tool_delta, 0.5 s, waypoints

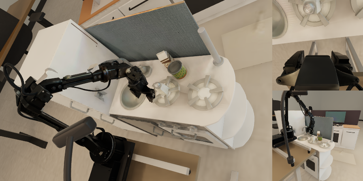R -346 545 328, -19 98 -11, 87 11 -49, 56. Camera 700, -51 72 48, 82 58 0

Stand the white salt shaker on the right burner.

R537488508493508491500
